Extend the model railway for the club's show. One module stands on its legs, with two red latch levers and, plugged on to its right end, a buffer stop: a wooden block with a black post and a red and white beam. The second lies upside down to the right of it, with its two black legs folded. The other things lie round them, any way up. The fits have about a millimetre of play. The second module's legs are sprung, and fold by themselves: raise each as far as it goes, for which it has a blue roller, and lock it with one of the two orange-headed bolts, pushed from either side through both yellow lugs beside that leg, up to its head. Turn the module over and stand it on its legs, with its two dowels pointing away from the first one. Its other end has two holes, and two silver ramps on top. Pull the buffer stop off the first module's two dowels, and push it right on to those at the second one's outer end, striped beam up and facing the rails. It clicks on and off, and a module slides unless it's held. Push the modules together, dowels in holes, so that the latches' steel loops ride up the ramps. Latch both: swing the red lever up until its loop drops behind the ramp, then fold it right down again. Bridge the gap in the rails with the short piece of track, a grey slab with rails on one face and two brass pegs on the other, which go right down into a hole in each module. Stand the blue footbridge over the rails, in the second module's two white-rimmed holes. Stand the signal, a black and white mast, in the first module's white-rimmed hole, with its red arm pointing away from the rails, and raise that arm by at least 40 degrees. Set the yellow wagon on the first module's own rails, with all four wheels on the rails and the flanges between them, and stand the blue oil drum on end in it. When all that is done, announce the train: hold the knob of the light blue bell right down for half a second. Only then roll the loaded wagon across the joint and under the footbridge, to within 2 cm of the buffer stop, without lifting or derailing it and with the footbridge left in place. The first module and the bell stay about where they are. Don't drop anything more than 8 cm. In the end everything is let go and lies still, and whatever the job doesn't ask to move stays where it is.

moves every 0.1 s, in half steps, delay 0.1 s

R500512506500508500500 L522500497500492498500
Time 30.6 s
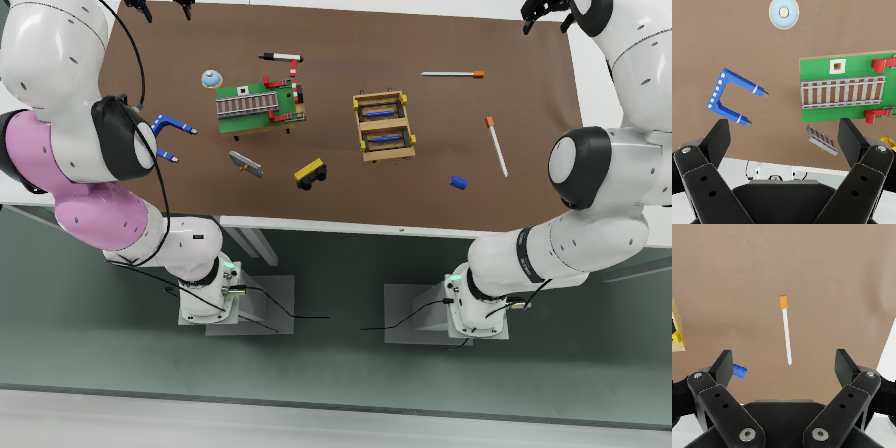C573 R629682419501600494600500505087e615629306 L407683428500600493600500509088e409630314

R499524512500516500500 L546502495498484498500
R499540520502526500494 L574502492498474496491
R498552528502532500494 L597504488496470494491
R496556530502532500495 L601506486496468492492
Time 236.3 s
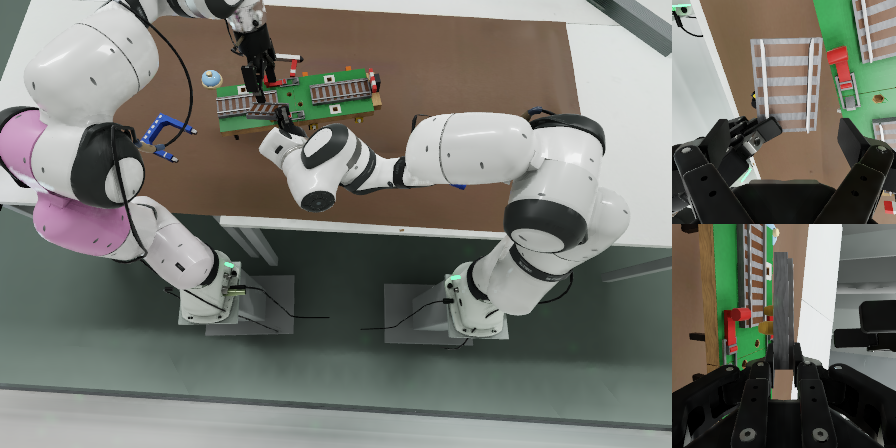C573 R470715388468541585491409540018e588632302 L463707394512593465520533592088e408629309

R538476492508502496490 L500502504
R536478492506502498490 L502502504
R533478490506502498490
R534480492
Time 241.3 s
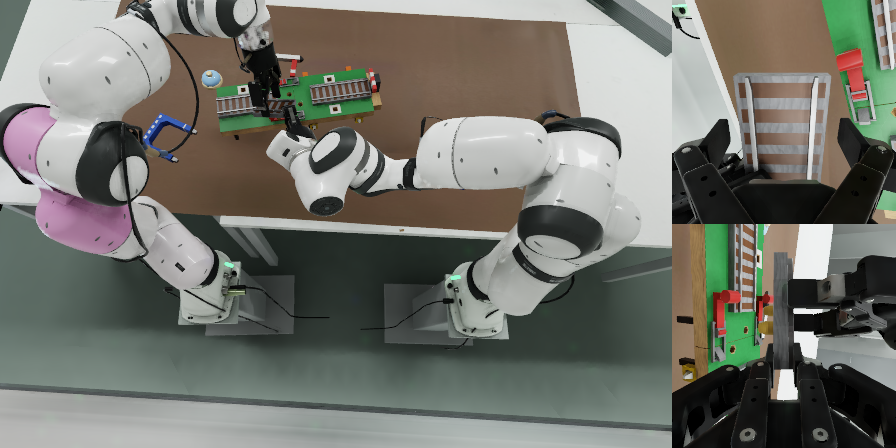C573 R475711387468537587489407536018e592630299 L465717390510592461522536591088e409629310

hold
hold
L500504504
L500504504
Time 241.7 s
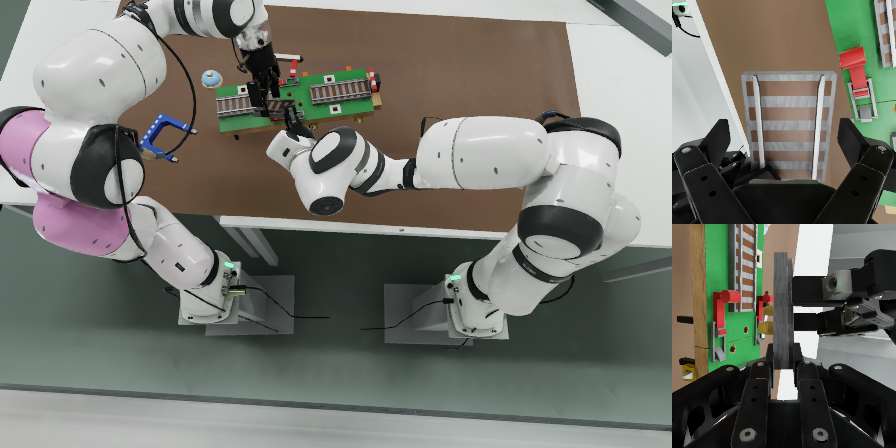C573 R475711387469537587489407536018e592630299 L465716390511592462522535591088e408629309

L500504504
L500502504
L500502504
L500502504
L500502504
L500502504
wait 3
L500498504
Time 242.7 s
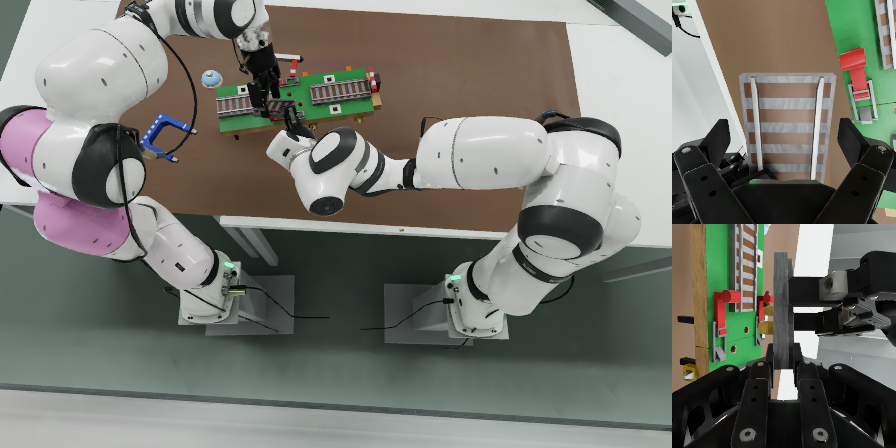C573 R475712387469538587489407536018e592630299 L465717390511592462521536591088e408629309

L500496504
L500496502
L500498502500500500460
L500498502500500500460
L500500500500500500460
L500500500500500500460
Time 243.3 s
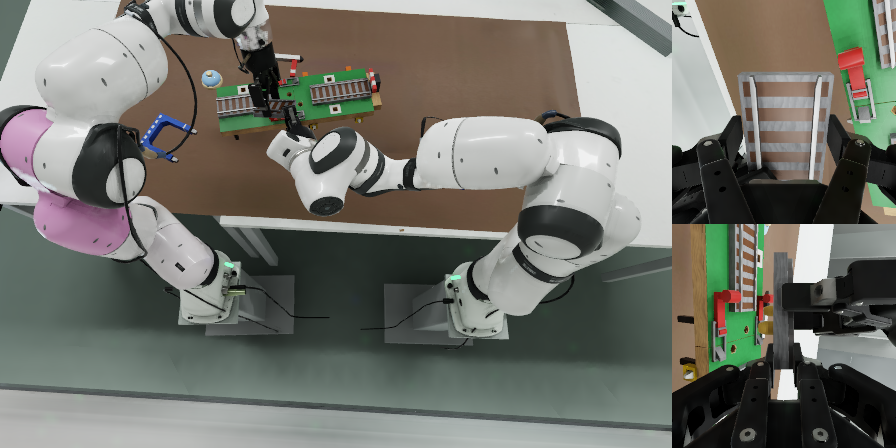C573 R475712387469537587489407536018e592630299 L465717390511592462521535591068e408629309

L498500498498502500460
L498500498498502500460
L498500498498502500460
hold
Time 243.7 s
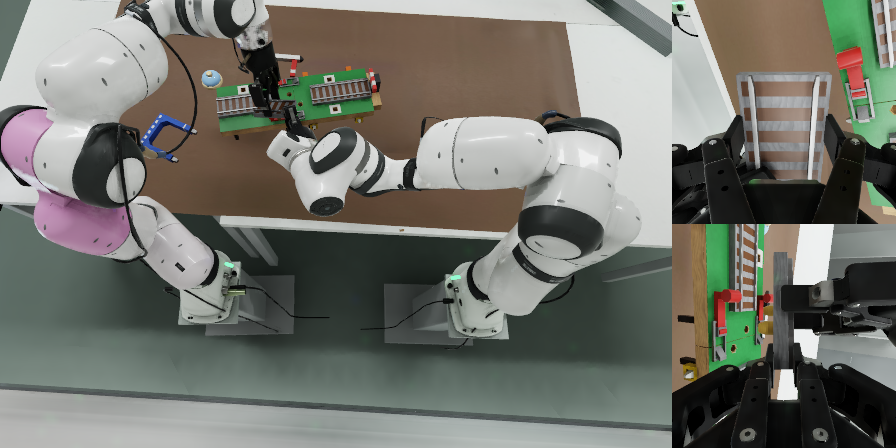C573 R475712387469538587489407536018e592630299 L465717390511592462521535591066e408629309

hold
hold
hold
hold
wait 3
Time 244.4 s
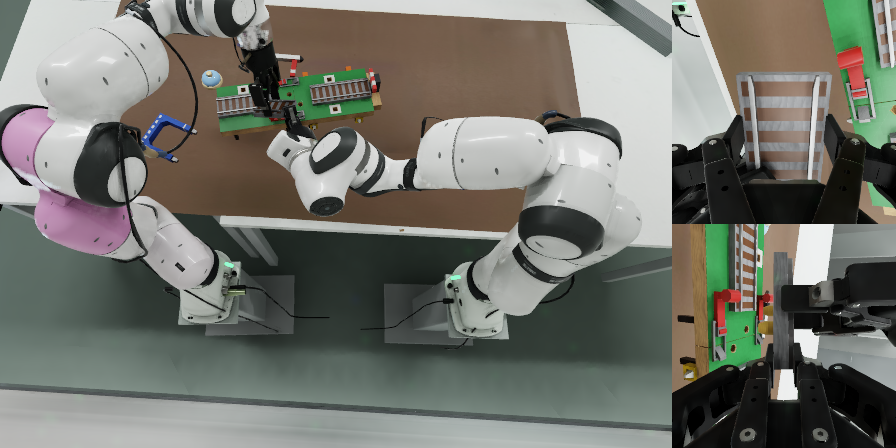C573 R475711387469538587489407536018e592630299 L465717390511592462521536591066e408629310

R500500500500500500527
R500500502500500500527
R500500502500500500527
R500502502500500500518
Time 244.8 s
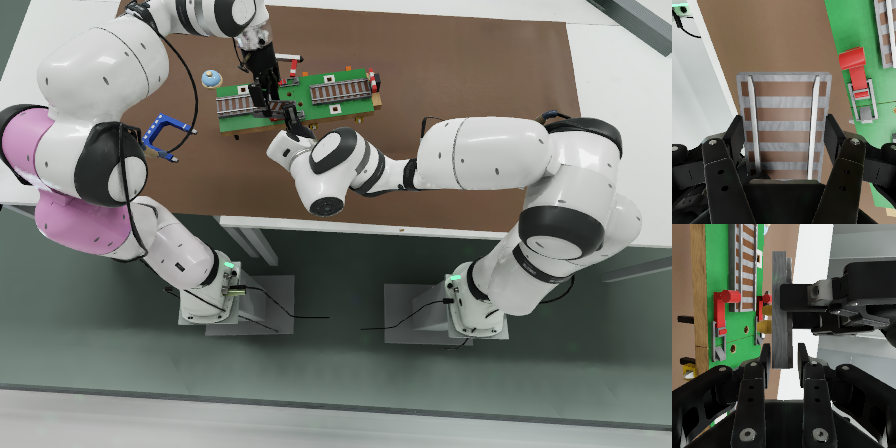C573 R475711387469537587489407536032e592630299 L465717390511591461522536591066e409629310

R500506502498500500506
R500508500 L502496502
R500508500 L502496502
R498506500 L502496502
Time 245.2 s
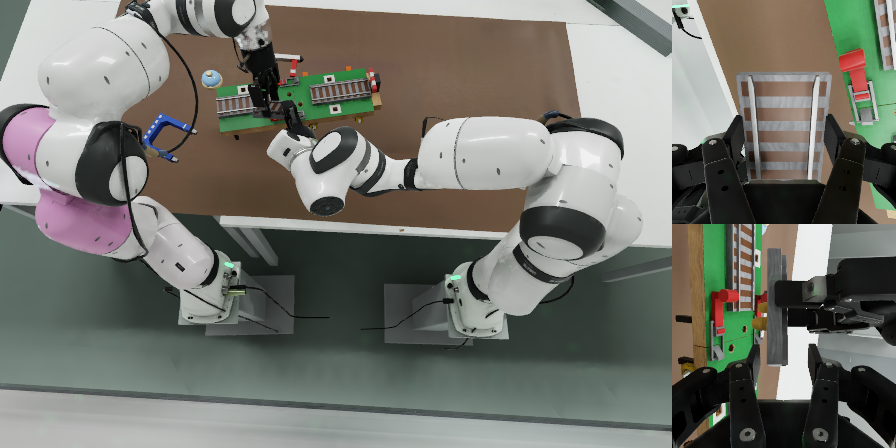C573 R475711387469537587489407536045e592630299 L464717390510591461522537590066e409629310

R498506500 L502496500
R498504500 L502496500
R498504500
R498504500
R503496482
R510486463
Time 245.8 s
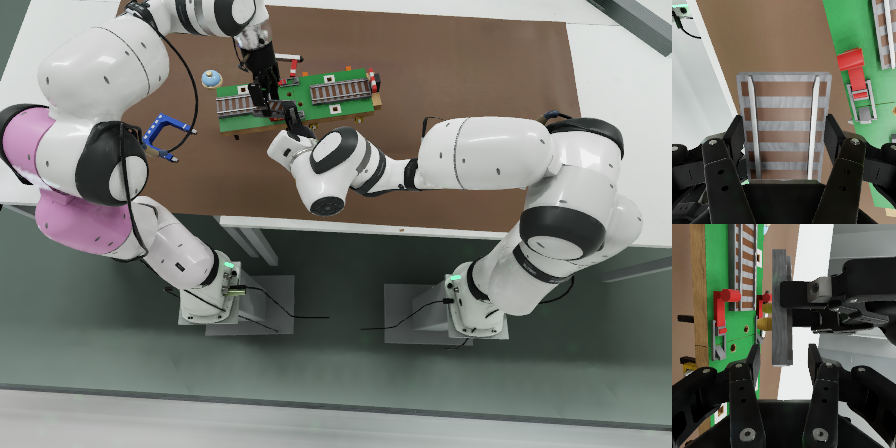C573 R475711387469538587489407536045e593630298 L464717390511591461522536591066e409629310

R519474443
R526464424
R533454416
R539452414506502500500
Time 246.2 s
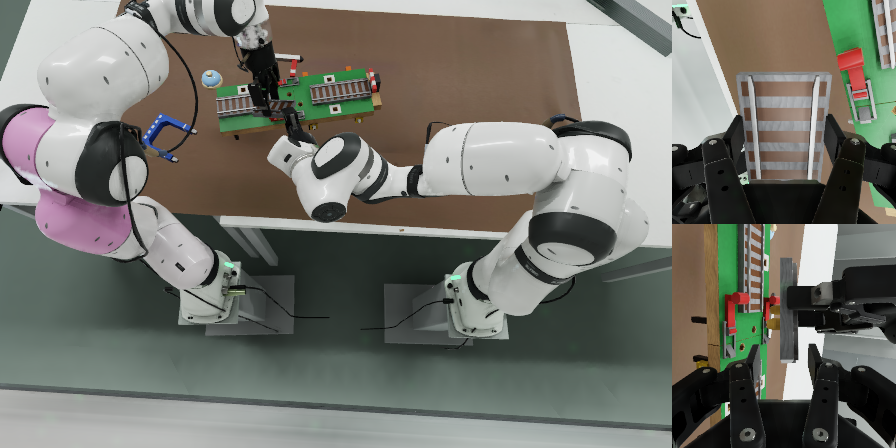C573 R476710380468540586489408539045e595629296 L464716390511591461522536591066e409629310

R554456421504504498500
R564462426502506496500
R583478453496512492500 L502504498
R597490478489516489500 L502504498
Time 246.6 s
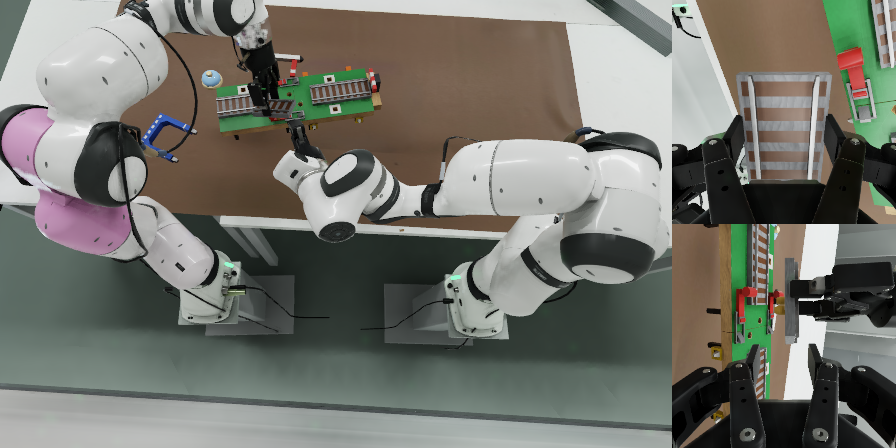C573 R482706369470542586489409540045e604627290 L465716390511592461522536591066e408629310

R606498496487518487500 L502504498
R582498503491514490500
R583500507489514491500 L502508508504496502490
R589506509487516491500 L505514516506492502490
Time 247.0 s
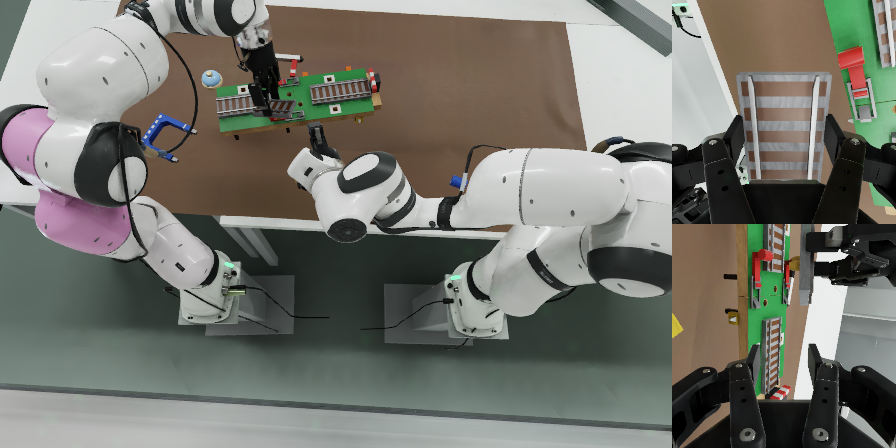C573 R494706367479550584488413548045e612627285 L465716390511592461522536591066e408629310

R601508510485518489500 L507516522508492504490
R583502509489514491500 L505514518508494504490
R587500507489514491500 L508520528510490505490
R593502507487516489500 L508526540514488505490
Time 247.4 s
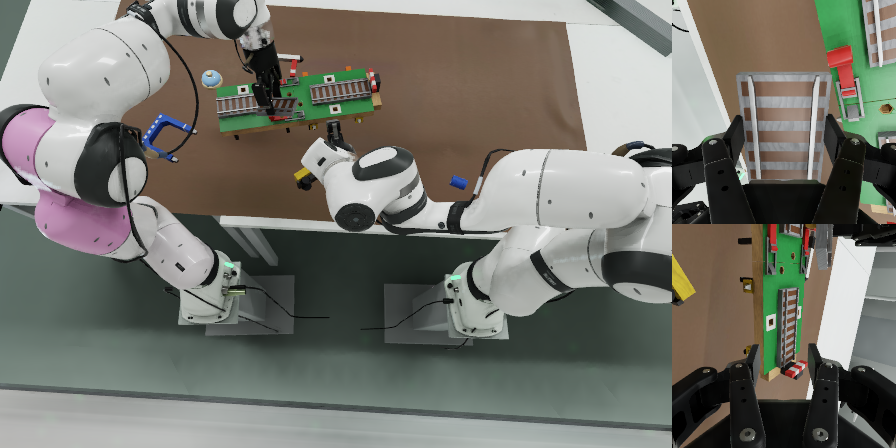C573 R506709369488558581488418557045e617627283 L467718393512593465517532593066e409629310

R603506508483518487500 L509532550516484507490
R582500505487514491500 L504530542514488507490
R585500507487514491500 L503534548515488509490
R593504507487516489500 L505538554517486511490
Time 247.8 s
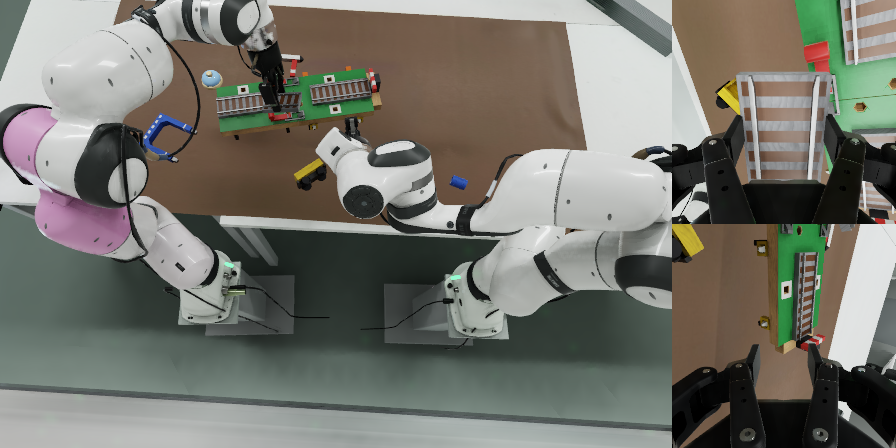C573 R517711370498565576489425565045e623627281 L469720398515595473509525596066e409629310

R603508506485518487500 L508542564519484513490
R582502505487514489500 L505536552515488511490
R584502505487514489500 L505538554515488511490
R590504505485514489500 L505538558517486511490
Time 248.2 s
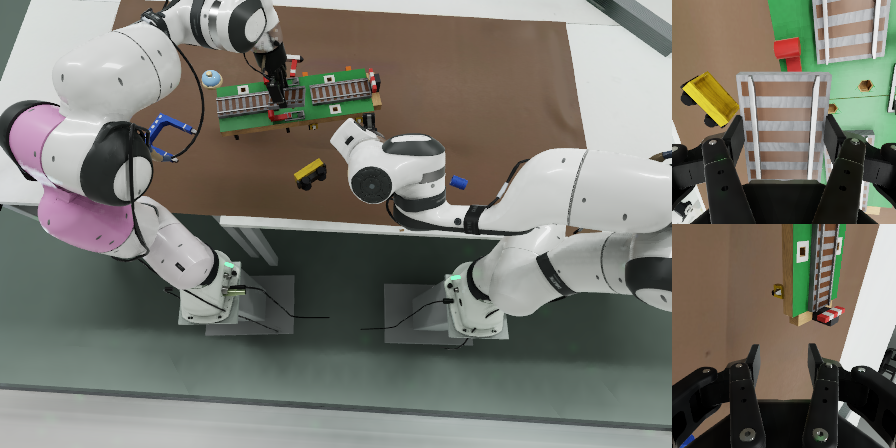C573 R529714372507571570490431572045e627628280 L472724405514597483500518598066e411629311

R603506506483518487500 L508542566521482511490
R582502505487514491500 L505536552517486511490
R582502503487514491500 L505538550515488511490
R578502502487512491500 L503538548513490511490
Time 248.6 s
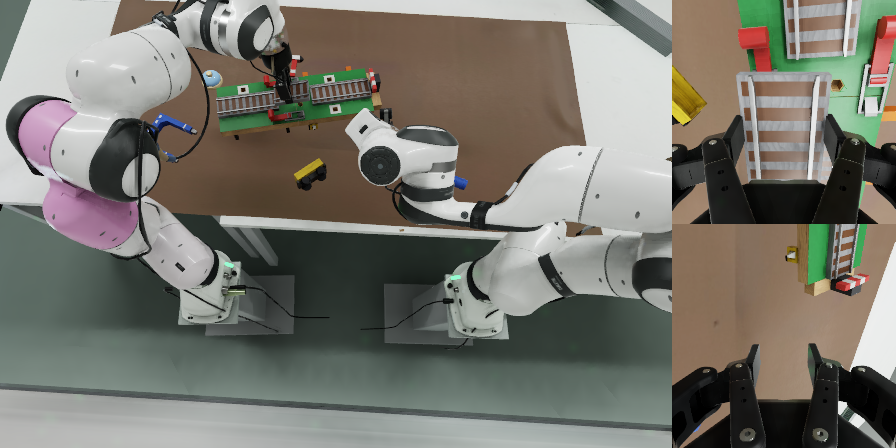C573 R541716373517577562493438578045e630629279 L474728412513599493490509599066e413629313

R578504502487512491500 L503538548513490509490
R570502502487510491500 L501538544513490509490
R558500501492508492500 L498534538511494509490
R550498499494508492500 L496532528506496508490
